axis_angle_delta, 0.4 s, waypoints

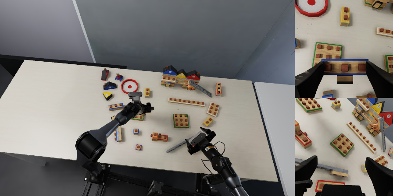R 214 -203 160, 74 35 -58, 60 -72 34, 97. L 358 102 138, 50 -16 -85, 6 -98 21, 77. Camera -120 43 1056, 51 3 -86, 10 -99 3

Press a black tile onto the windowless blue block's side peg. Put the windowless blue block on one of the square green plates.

right position: -1.6 -2.4 -1.8; rotation: -0.14 0.93 -0.35 13.4; gripper: 9.7
left position: -1.0 3.5 -3.9; rotation: 0.93 -0.13 -0.34 11.9; gripper: 6.6
